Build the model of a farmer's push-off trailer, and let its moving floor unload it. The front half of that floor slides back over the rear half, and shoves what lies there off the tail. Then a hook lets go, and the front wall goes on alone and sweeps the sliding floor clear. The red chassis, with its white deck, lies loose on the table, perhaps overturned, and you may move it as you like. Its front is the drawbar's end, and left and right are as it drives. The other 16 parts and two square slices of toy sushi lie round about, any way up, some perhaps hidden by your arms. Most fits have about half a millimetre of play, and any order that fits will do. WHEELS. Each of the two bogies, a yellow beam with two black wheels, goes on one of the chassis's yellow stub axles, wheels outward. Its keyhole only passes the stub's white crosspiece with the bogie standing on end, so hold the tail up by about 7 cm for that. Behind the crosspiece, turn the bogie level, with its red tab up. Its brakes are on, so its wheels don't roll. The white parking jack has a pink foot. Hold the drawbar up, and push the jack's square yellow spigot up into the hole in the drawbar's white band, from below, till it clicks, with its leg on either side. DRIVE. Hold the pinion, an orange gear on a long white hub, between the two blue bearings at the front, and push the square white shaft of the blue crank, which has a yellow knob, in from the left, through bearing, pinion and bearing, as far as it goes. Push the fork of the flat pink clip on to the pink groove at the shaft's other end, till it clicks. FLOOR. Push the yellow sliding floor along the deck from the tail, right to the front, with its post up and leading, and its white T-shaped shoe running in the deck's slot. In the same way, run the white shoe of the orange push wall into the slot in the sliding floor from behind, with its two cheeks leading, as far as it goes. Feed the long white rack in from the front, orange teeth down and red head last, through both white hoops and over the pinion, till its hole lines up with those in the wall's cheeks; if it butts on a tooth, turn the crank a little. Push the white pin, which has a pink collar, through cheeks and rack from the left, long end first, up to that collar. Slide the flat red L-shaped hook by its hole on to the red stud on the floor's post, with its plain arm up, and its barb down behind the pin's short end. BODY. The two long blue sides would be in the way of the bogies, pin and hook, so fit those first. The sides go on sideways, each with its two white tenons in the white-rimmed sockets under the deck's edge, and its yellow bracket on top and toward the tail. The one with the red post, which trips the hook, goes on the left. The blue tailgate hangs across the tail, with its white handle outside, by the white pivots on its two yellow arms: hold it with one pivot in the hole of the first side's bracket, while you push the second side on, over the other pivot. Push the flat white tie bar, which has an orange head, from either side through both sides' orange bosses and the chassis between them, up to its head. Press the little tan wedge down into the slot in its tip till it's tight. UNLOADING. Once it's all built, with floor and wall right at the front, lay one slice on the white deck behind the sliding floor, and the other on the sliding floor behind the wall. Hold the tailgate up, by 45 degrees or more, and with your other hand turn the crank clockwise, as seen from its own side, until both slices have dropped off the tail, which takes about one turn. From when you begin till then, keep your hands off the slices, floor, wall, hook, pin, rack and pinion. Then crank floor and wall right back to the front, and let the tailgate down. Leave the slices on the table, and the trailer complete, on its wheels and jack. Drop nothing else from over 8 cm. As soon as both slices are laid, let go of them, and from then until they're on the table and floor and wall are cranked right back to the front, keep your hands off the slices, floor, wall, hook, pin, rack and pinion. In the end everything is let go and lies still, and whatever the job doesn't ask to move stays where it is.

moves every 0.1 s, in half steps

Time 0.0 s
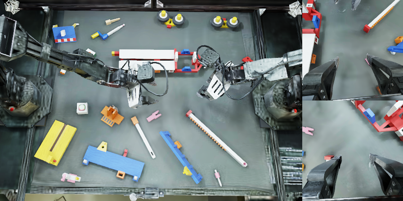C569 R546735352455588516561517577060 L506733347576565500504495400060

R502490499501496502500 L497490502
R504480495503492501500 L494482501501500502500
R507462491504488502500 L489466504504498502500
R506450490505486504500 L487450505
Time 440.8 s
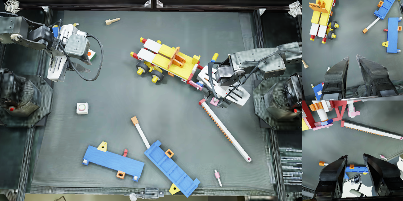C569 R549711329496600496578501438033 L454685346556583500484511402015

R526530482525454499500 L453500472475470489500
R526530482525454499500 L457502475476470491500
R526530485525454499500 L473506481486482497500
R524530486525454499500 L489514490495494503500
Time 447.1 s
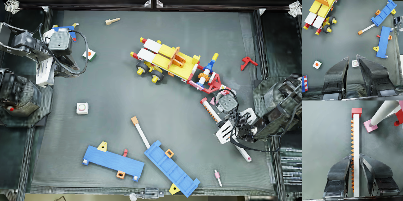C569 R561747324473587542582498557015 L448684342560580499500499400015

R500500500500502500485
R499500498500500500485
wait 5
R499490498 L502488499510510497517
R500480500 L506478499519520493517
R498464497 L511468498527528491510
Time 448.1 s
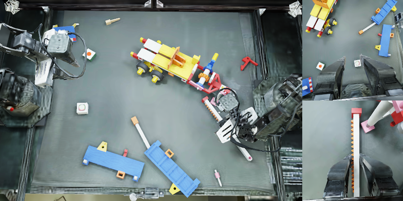C569 R562746325474586543583497556015 L448684343561580500495504400030

R491450493 L514460496529530490500
R481442488489502502490 L517458497532532490500
R468438486484504500490 L517462497533532492500
R449438481472510496490 L519462496533530492500
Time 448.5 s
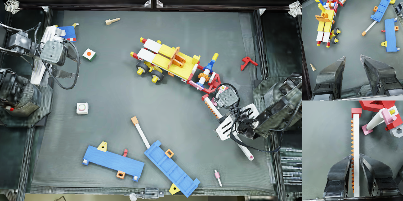C569 R560737324477589539584497554015 L450678342565576503474525407031

R436440475464512494490 L519464496531530493500
R451456480471510499490 L514474496520520495500
R447456481469510500490 L514474496520518495500
R439450471466508497490 L516470495527522495500
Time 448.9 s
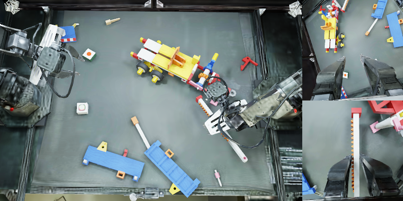C569 R552731321484596524588502548015 L453674342567574504462539416031

R448456482474508499490 L513476495520518495500
R444456480471508499490 L513476495521520497500
R438452474466508494490 L516472495526524496500
R448460482473508498490 L514476496519518496500
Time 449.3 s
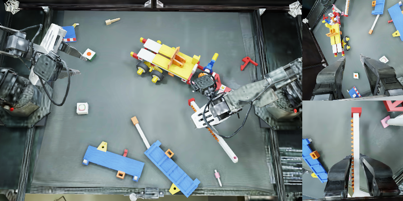C569 R544725318490599508591506541015 L454670341569572505452551429031

R443458483471510499490 L515476494520518495500
R437450477465510495490 L516474492526522496500
R447456481474508499490 L514478492520518498500
R443454483474508499490 L515476491521518497500
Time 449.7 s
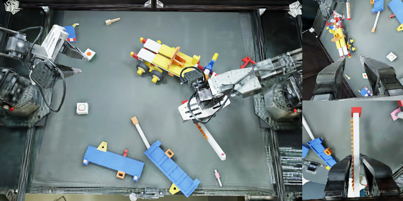C569 R536720316495600492594507534015 L457668340570571507445560442031

R436448475466508497490 L516476492527522495500
R448456482474506499490 L514480492520518495500
R442452485472510500490 L515478491521518497500
R437444477466508497490 L520474490526520496500
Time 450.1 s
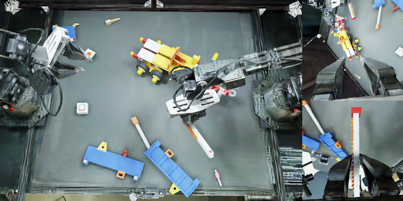C569 R529715313499598478596508527015 L459666339572569508440567456031

R450454483474506499490 L515478491520516498500
R444450484472508500490 L514480489521518497500
R436442478467510499490 L517478490527522498500
R449452481475506501490 L515480491520516498500
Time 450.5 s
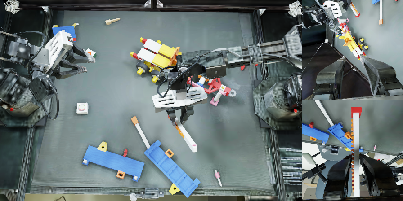C569 R519709310502591459598506519015 L462663337573567509436573478031

R447448485472508500490 L516480488521516497500
R438440479467510499490 L520478486527520498500
R450448483473508502490 L514482489520516498500
R449446484473510502490 L518484487522516498500
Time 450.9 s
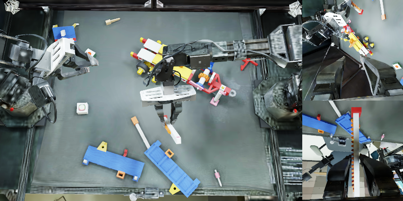C569 R511703308503584445599504512015 L464661335574566510434575495031

R441440479468510498490 L520480486527520498500
R441438479467510499490 L523478479532526499500
R447440485470510501490 L524478478534526498500
R466452490481506504490 L524482478534524498500
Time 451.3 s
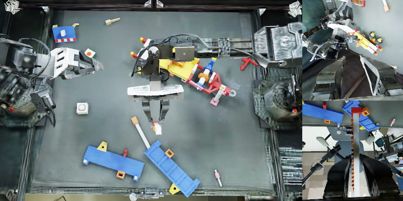C569 R503698306503573432600500505015 L468659332576564512435573521031

R483462491491502508490 L525482476534526498500
R491470493495500508490 L527484475534526498500
R492472495496500509490 L527482475534526498500
R492474495498498508490 L528484472534524498500
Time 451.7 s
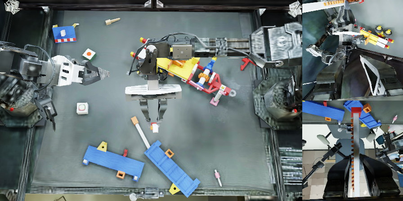C569 R502697305503572430600500504015 L472658328577563513440564547031

R492474495498500508490 L526486470535524500500
R496478498498500508490 L525490469535524500500
R498484497499500505490 L525490469535524500500
R501484497 L526492466535524500500
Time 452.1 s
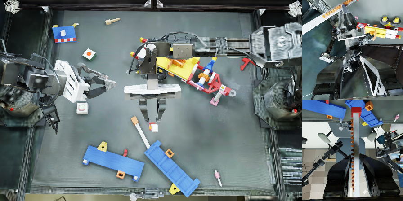C569 R501695305502571430600502504015 L477658322578561515448550569031

R502488499 L524490467535524500500
R500488500 L525492464535526500500
R500492500 L524494462535526500500
L524496462535524500500
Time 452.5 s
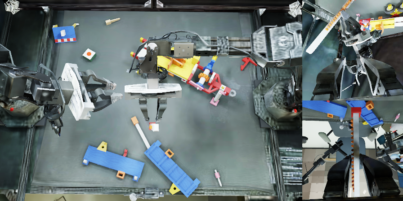C569 R501694305501571430600503504015 L481659316579560516460531586031

L523496461537524499500
L523498461538524501500
L523498461536524502500
L522500459535524500500
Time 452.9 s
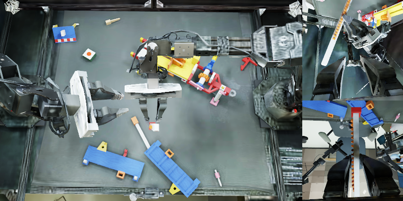C569 R501694305500571430600503504015 L485661309580558517474509596031

L521502457535522500500
L520504455538524501500
L519506454538524501500
L511500472523514500500
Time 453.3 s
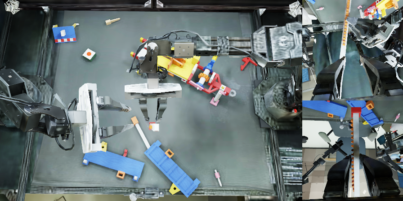C569 R501694305500571430600503504015 L489664302581556518488486598031

L512500477519512500500
L513500478518512499500
L514504480518512499500
L510498482515510498500
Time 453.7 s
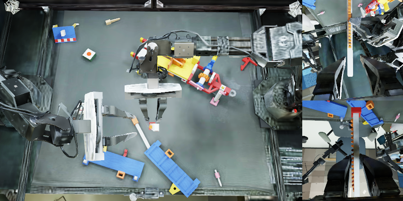C569 R501694305500571430600503504015 L491667298581556518495476597031

L512496493508506498500
L512494497
L513492502
L515492510
